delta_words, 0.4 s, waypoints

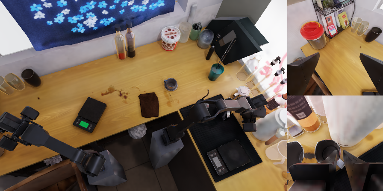R 609 1061 359, 59 80 -8, -16 2 -99, 13. L -573 852 255, -72 62 31, 40 1 91, 86. Camera 1143, 0 90 43, 100 0 0

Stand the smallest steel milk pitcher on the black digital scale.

R right 12 down 15 near 1 tipaway 0 open 5
